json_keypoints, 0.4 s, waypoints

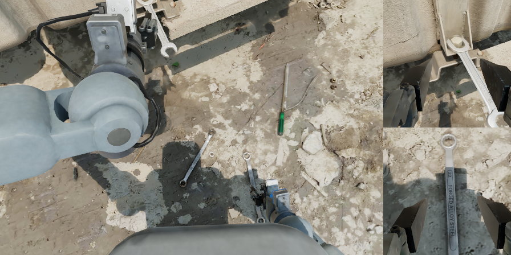R 282 -241 97, 59 8 -81, 12 -99 -1, 54. L 520 110 725, 90 1 -43, 1 -100 0, 50. Camera 101 13 1185, 36 -1 -93, -4 -100 0
{"right": {"points": [211.7, -250.2, 193.3, 278.0, -204.3, 97.0, 286.6, -278.1, 96.4]}, "left": {"points": [411.5, 109.7, 776.4, 520.3, 75.7, 725.3, 519.9, 145.2, 725.4]}}

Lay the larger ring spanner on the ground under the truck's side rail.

{"right": {"points": [205.4, -242.5, 154.1, 270.0, -198.7, 55.9, 277.7, -271.7, 55.8]}, "left": {"points": [411.6, 110.0, 776.7, 520.4, 75.9, 725.6, 519.9, 145.5, 725.7]}}
